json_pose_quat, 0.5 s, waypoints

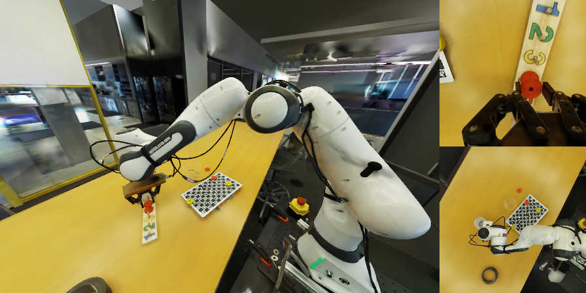R 626 355 62, -1 0 -100, 17 99 0, 37. Camera 108 454 556, 60 -67 -43, -74 -67 3
{"arm": {"position": [0.626, 0.355, 0.062], "rotation": [0.004, -0.084, -0.996, -0.001], "gripper": 0.037}}

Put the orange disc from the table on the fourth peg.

{"arm": {"position": [0.629, 0.360, 0.038], "rotation": [0.001, -0.088, -0.996, -0.001], "gripper": 0.000}}
